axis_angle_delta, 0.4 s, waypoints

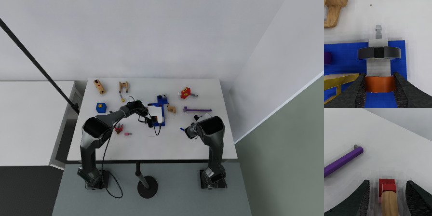R 341 -347 20, 58 -65 -50, -74 -67 1, 45. L 340 -8 46, 14 -45 -88, -99 -7 -12, 34. Camera -120 -36 980, 50 -1 -87, 0 -100 1

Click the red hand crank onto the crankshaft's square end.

right position: 0.1 -0.1 -0.5; rotation: 0.89 0.43 -0.14 1.0; gripper: 4.3
left position: 0.0 0.0 0.0; rotation: 0.15 0.08 -0.99 0.1; gripper: 3.0
